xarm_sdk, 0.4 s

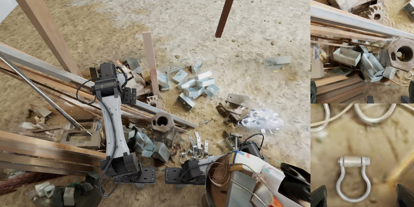R 88 -347 79, 20 6 -98, 35 -94 2, 75. L 277 178 667, 48 0 -88, 0 -100 0, 98. Camera -170 -1 1298, 55 3 -83, 3 -100 -2
right.set_servo_cartesian([87.5, -347.1, 78.6, 178.9, -12.0, 20.8])
right.set_gripper_position(650)
left.set_servo_cartesian([277.1, 177.5, 667.3, 179.9, -28.9, -0.1])
left.set_gripper_position(850)

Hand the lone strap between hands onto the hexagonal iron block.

right.set_servo_cartesian([88.4, -334.9, 48.9, 179.2, -12.0, 20.2])
right.set_gripper_position(655)
